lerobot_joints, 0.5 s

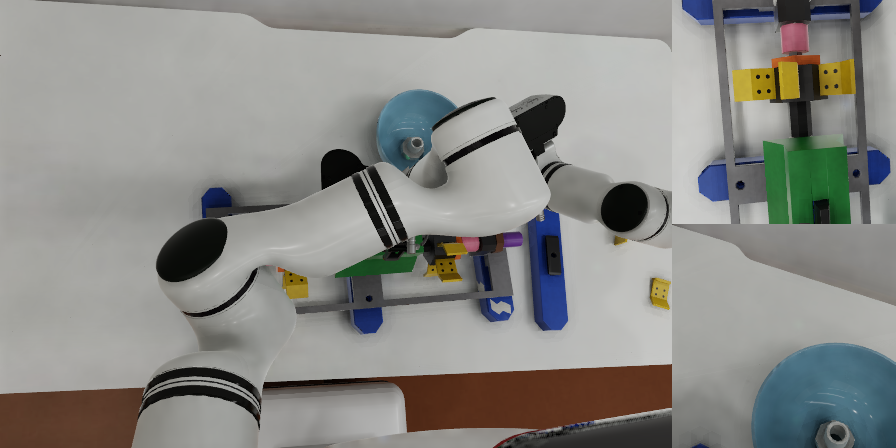R joints 78 85 -22 81 -7 -21 -39, 442 -120 111, 48 27 -83, 49 -87 0, 36. L joints -69 -118 -70 -78 -43 104 25, 319 7 201, 9 -5 -99, 100 -1 10, 57. Camera 153 197 892, 23 -17 -96, -5 -98 17
{"right_j1.pos": 78.3, "right_j2.pos": 85.0, "right_j3.pos": -21.9, "right_j4.pos": 81.0, "right_j5.pos": -7.1, "right_j6.pos": -21.0, "right_j7.pos": -39.1, "right_grip.pos": 64, "left_j1.pos": -68.7, "left_j2.pos": -117.8, "left_j3.pos": -70.3, "left_j4.pos": -78.0, "left_j5.pos": -43.3, "left_j6.pos": 104.4, "left_j7.pos": 24.6, "left_grip.pos": 100}

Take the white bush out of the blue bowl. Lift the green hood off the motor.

{"right_j1.pos": 78.3, "right_j2.pos": 85.0, "right_j3.pos": -21.9, "right_j4.pos": 81.0, "right_j5.pos": -7.1, "right_j6.pos": -21.0, "right_j7.pos": -39.1, "right_grip.pos": 64, "left_j1.pos": -70.2, "left_j2.pos": -115.6, "left_j3.pos": -69.7, "left_j4.pos": -74.8, "left_j5.pos": -50.5, "left_j6.pos": 100.3, "left_j7.pos": 21.8, "left_grip.pos": 100}
